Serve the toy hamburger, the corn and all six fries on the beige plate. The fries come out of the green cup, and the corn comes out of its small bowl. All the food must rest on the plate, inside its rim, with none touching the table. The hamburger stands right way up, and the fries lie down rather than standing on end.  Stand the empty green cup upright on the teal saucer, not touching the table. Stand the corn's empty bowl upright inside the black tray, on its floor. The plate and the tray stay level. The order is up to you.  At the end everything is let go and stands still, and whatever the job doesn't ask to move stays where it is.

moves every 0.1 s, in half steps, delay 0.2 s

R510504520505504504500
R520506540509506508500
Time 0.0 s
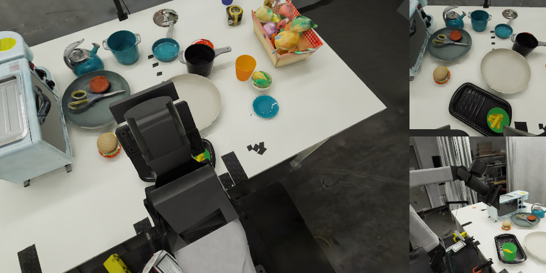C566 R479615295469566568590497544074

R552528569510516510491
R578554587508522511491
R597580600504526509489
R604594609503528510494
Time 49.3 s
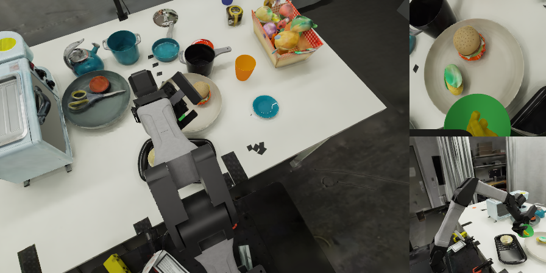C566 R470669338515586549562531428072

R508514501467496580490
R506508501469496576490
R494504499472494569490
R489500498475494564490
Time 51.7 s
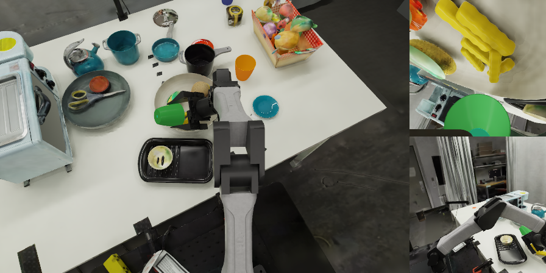C566 R467668339421561511515537408072

hold
hold
hold
R496498501507500482490
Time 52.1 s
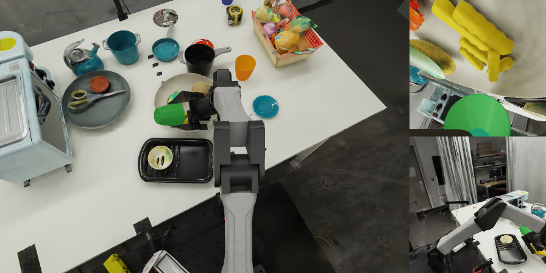C566 R467668339421561511515536408072

R493496500514500465490
R500486497522498443490
R508468494533494428490
R559440518552488419490
R611428542566482415490
R653446558571480412490
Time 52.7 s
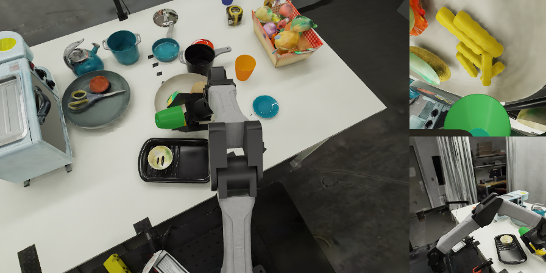C566 R468669337439578515527538411072

R681466564572482409490
R686470565572484406490
R676464565574482405490
R670454567575480404490
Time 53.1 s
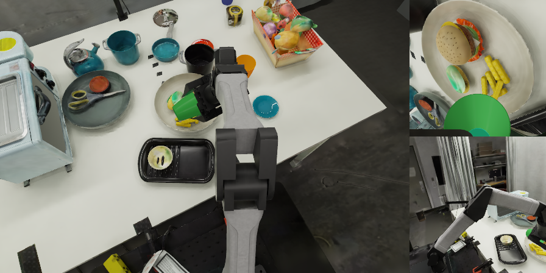C566 R492665346469587537549548428072

R666442575578480404490
R668434577580480403490
R668426577580482403490
R671428572578484401490
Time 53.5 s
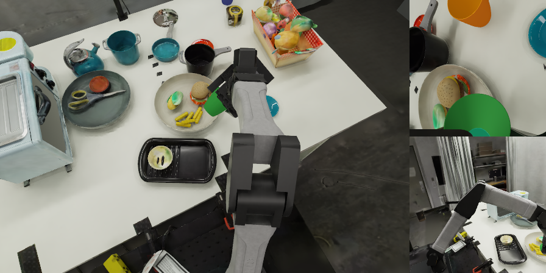C566 R515666352496580560574542448072

R670428567577486402490
R658436557573486408490
R644440549570484413490
R620470540556488425490
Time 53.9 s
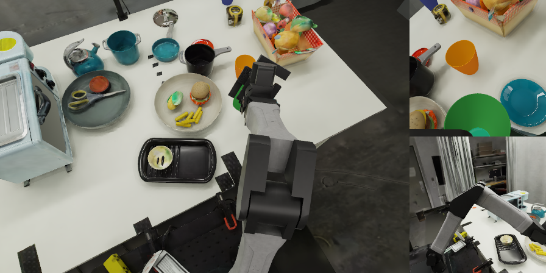C566 R540667359517557580591522465072

R596510528542492439490
R553546510521494462490
R523560498509496478490
R500540497503496488490
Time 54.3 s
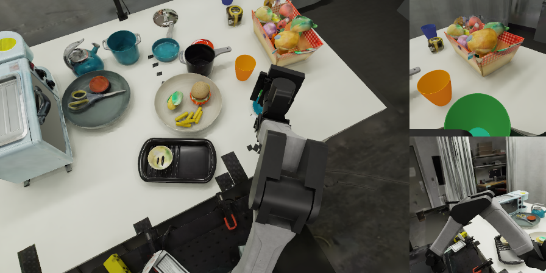C566 R559670363527534590596502471072

R497520500506498491490
R500500503506498491490
R497502500504498492490
R498502497502500493490
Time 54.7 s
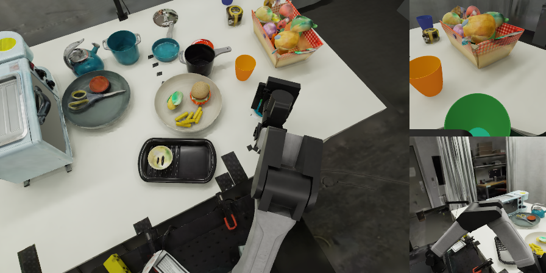C566 R560677363526534590596501472072

R498502497500500493490
R498502497498500494490
R498502497498500494490
R498502497499500496508
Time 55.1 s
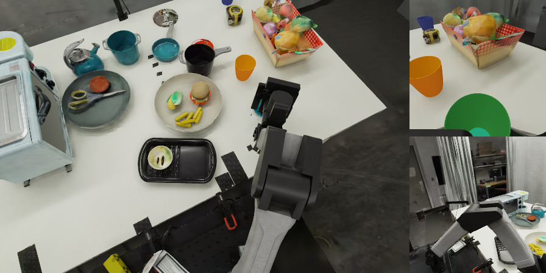C566 R560677363526533591596500472072

R498504497
R498502497500500497514
R499502498
hold
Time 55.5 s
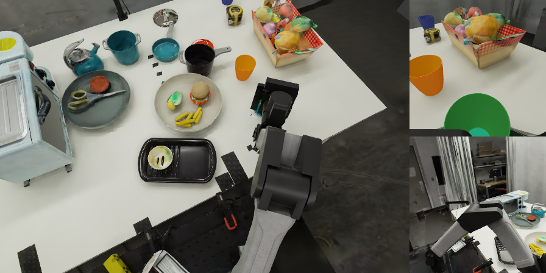C566 R559677363526533591596498473073

hold
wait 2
R499500488504502499500
R496498478506502498500
R484504445500500500500
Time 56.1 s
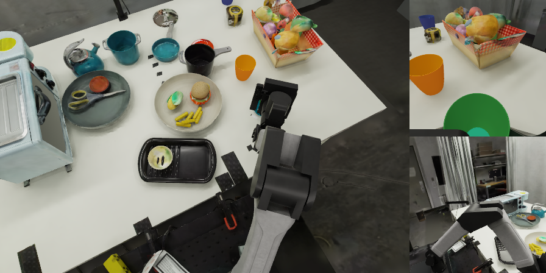C566 R559677362526532591596498473074

R474500419496500501500
R466448415490492503500
R464384432487484502500
R452338459484456502500
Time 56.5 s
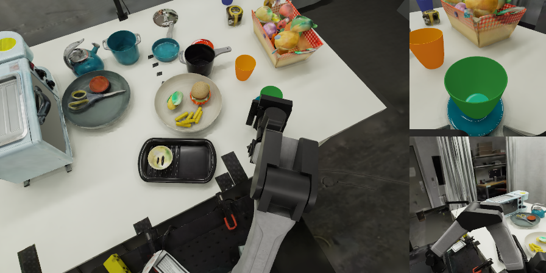C566 R554689345525544586596498473074

R436338461476432505500
R426386451463418508500
R426436438452414509500
R432462436449420508500
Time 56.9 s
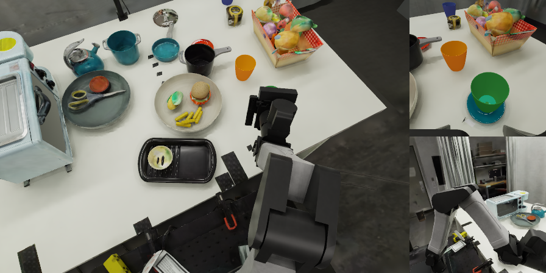C566 R548661344506546589600494497074

R433464438453426508500
R444454449465440506500
R457448462476450505500
R472458476485464504500
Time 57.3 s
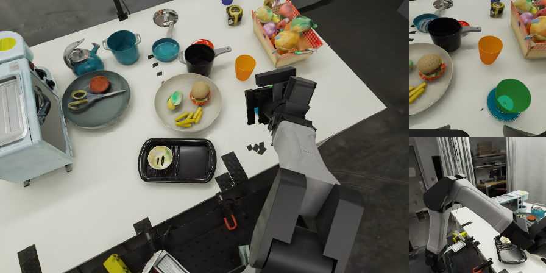C566 R541654341477562575595497531074

R480470487491476504500
R486486488492486506500
R489496486492490506500
R492494486495494506500
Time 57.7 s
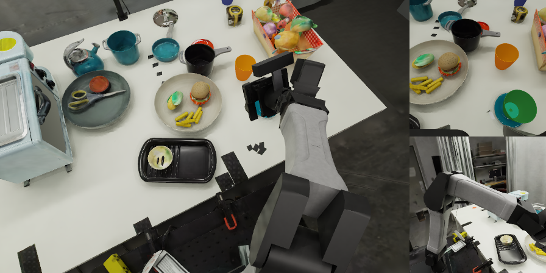C566 R538648341469565570590496544074

R494488492496496505500
R495484496499496506500
R498484497
R499486498
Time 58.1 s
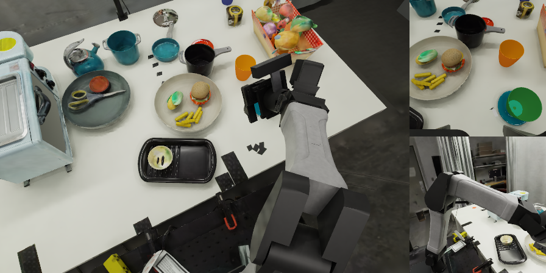C566 R537649340467566567589498545074

R499492498
R500498497
hold
hold
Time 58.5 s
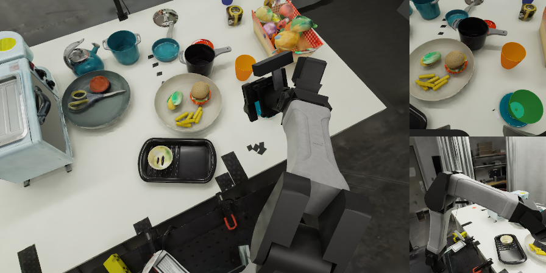C566 R537648339465566567588500547074

hold
hold
hold
hold
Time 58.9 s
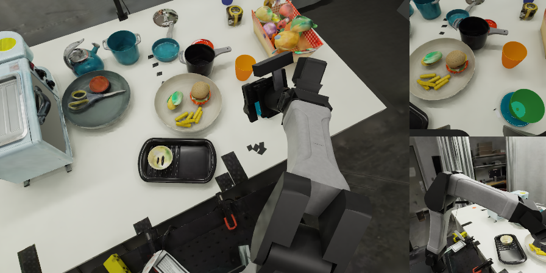C566 R537648339464566566588501547074

hold
hold
hold
hold
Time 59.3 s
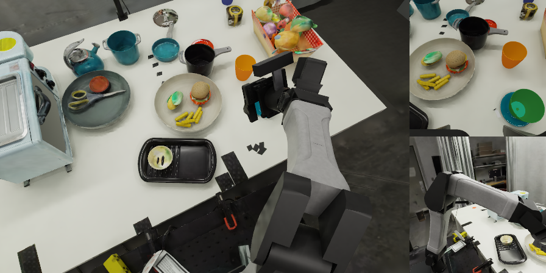C566 R537648339464566566588501547074

hold
hold
hold
hold
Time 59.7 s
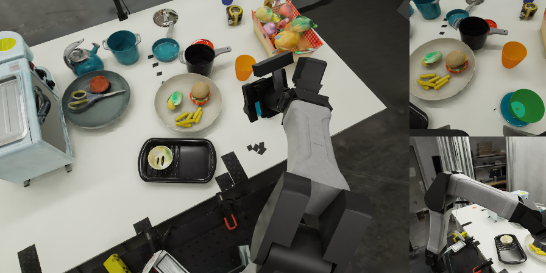C566 R537648339464566566588501547074

done
